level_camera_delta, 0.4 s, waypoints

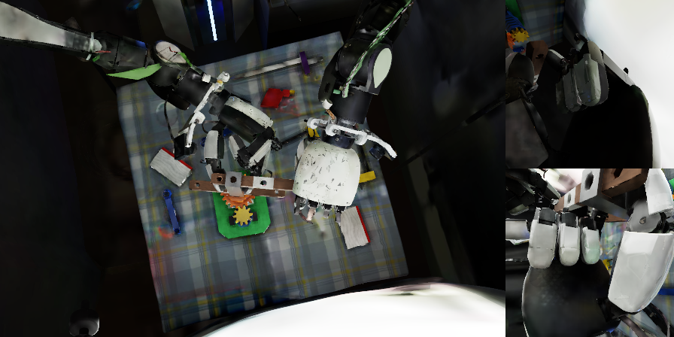R -31 947 160, -7 66 -75, -99 2 10, 24, tips 39 99 71, 40 48 77, 22 77 8, 37 76 -6, 51 75 -20. L 81 906 154, -63 77 -3, -3 -6 -100, 16, tips 45 -89 66, 42 -45 68, 27 -70 9, 41 -69 -5, 55 -66 -17. Camera 1104, 0 98 20, 100 0 0

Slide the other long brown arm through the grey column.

R500500500500500500485t500500500i500500500 L488502501500501500484t500500500i500500500
